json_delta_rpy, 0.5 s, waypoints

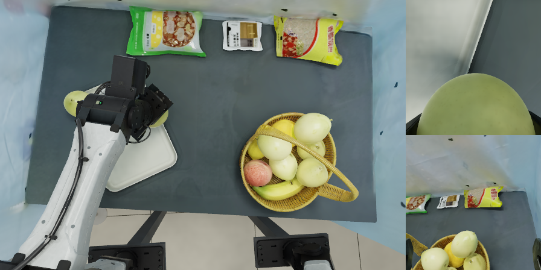R 195 -359 364, 94 8 -33, 1 -98 -22, 98. L 392 132 94, 19 -13 -97, 66 -72 23, 78. Camera 268 24 711, 10 -3 -99, -5 -100 2

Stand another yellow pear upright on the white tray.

{"right": {"position": {"x": 0.2, "y": 0.3, "z": 0.0}, "rotation": {"roll": 0.0, "pitch": 0.0, "yaw": 0.1}}, "left": {"position": {"x": 66.6, "y": 49.1, "z": -6.4}, "rotation": {"roll": -8.2, "pitch": -3.3, "yaw": 4.7}, "grip": 0.74}}
